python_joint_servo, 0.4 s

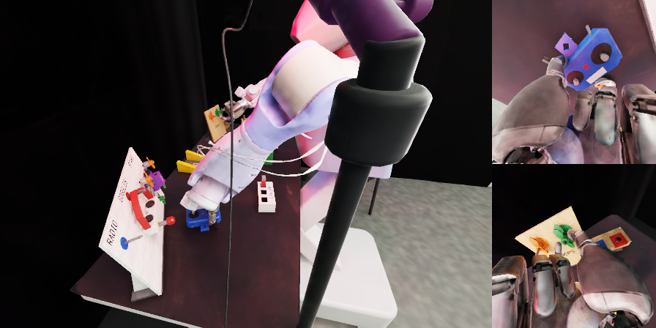R joints 62 -71 15 90 131 -18 1, 557 -366 153, 97 -22 -12, -17 -94 31, 26, tips -51 -71 199, -47 -104 198, -28 -75 101, -8 -76 93, 11 -84 84. L joints 121 -49 -74 83 -135 -41 13, 440 334 63, 32 13 -94, 39 -92 0, 72, tips -57 55 198, -58 142 197, -28 79 96, -7 80 91, 13 87 82. Camera 236 816 597, 12 -82 -55, -99 -15 0
right.servo_j([1.076, -1.232, 0.264, 1.572, 2.286, -0.309, 0.019])
right.gripper.move(0.026)
right.move_thumb(-0.051, -0.071, 0.199)
right.move_index(-0.047, -0.104, 0.198)
right.move_middle(-0.028, -0.075, 0.101)
right.move_ring(-0.008, -0.076, 0.093)
right.move_little(0.011, -0.084, 0.084)
left.servo_j([2.119, -0.861, -1.293, 1.454, -2.351, -0.721, 0.229])
left.gripper.move(0.072)
left.move_thumb(-0.057, 0.055, 0.198)
left.move_index(-0.058, 0.142, 0.197)
left.move_middle(-0.028, 0.079, 0.096)
left.move_ring(-0.007, 0.080, 0.091)
left.move_little(0.013, 0.087, 0.082)

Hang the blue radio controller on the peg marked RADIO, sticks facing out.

right.servo_j([1.054, -1.304, 0.255, 1.680, 2.283, -0.267, 0.021])
right.gripper.move(0.028)
right.move_thumb(-0.051, -0.071, 0.198)
right.move_middle(-0.028, -0.074, 0.101)
left.servo_j([2.132, -0.895, -1.294, 1.460, -2.267, -0.718, 0.255])
left.gripper.move(0.062)
